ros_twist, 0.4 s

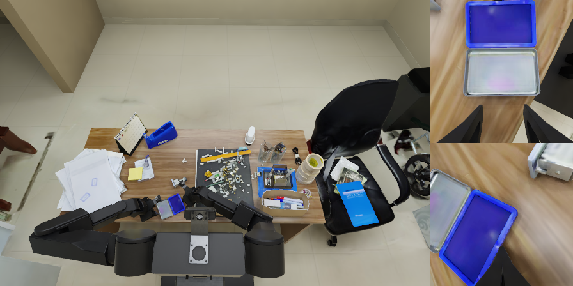R 328 127 8, 7 61 -79, 79 -51 -33, 0. L 257 267 49, 19 -38 -91, -90 -45 0, 43. Camera -108 -45 1263, 54 0 -84, 1 -100 0

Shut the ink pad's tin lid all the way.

right_twist: {linear: {x: -0.005, y: 0.000, z: -0.004}, angular: {x: -0.02, y: 0.02, z: 0.01}}
right_gripper: {position: 0.000}
left_twist: {linear: {x: -0.004, y: 0.004, z: -0.065}, angular: {x: -0.48, y: -0.25, z: 0.01}}
left_gripper: {position: 0.043}
